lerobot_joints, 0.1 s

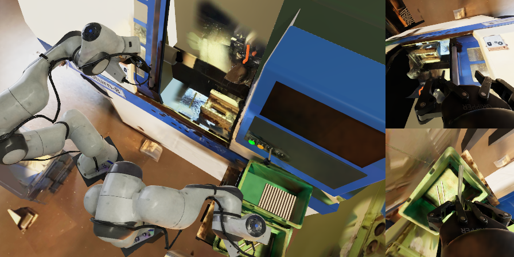R joints -47 -7 4 -142 3 136 -33, 344 -523 183, 2 0 -100, 22 98 1, 12. L joints 5 -52 2 -143 4 117 -7, 380 273 477, 43 7 -90, -21 98 -2, 88. Camera 135 -458 1417, 24 34 -91, 82 -58 0
{"right_j1.pos": -46.6, "right_j2.pos": -6.5, "right_j3.pos": 3.8, "right_j4.pos": -142.0, "right_j5.pos": 2.5, "right_j6.pos": 136.2, "right_j7.pos": -33.1, "right_grip.pos": 13, "left_j1.pos": 5.2, "left_j2.pos": -51.8, "left_j3.pos": 2.5, "left_j4.pos": -142.8, "left_j5.pos": 3.8, "left_j6.pos": 117.3, "left_j7.pos": -7.4, "left_grip.pos": 100}

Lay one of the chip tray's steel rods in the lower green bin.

{"right_j1.pos": -46.9, "right_j2.pos": 2.6, "right_j3.pos": 2.9, "right_j4.pos": -137.4, "right_j5.pos": 1.1, "right_j6.pos": 140.7, "right_j7.pos": -37.1, "right_grip.pos": 0, "left_j1.pos": 5.2, "left_j2.pos": -51.8, "left_j3.pos": 2.5, "left_j4.pos": -142.8, "left_j5.pos": 3.8, "left_j6.pos": 117.3, "left_j7.pos": -7.4, "left_grip.pos": 100}
